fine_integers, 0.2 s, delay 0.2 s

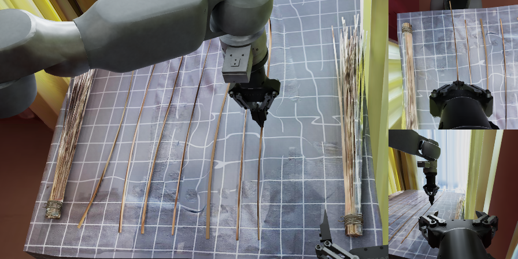R 300 -218 177, 96 15 -25, 16 -99 2, 102. L 514 -41 70, -11 1 -99, 5 100 1, 2. Camera -8 -197 869, 52 30 -80, 14 -96 -26
29984,-21825,17665,-24096,-2042,-18743,10180,51424,-4146,6985,-790,-30349,-132,244

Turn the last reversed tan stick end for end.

29984,-21825,17664,-24096,-2042,-18743,10180,52825,-1716,7527,599,-30505,468,0
